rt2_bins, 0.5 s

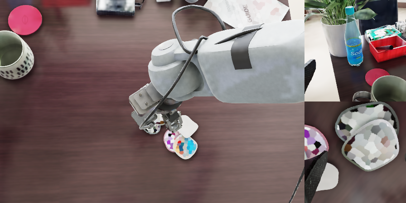R 333 -105 31, -1 0 -100, 81 59 0, 84. L 427 343 247, 94 -23 -24, -25 -97 -2, 100. Camera 156 -20 872, 24 -8 -97, -2 -100 8

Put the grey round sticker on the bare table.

0 131 129 116 128 128 128 41 128 128 128 128 128 128 0
